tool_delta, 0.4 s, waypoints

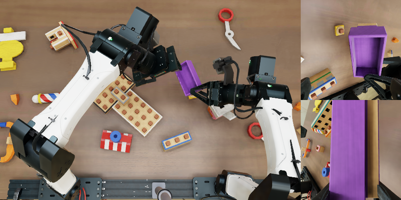R 149 718 251, -78 56 28, 63 71 32, 41. L 49 665 286, 58 81 6, 80 -59 14, 86. Camera 896, 1 96 29, 100 -1 0

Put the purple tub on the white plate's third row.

R501483497505506502484 L492524507490497496501
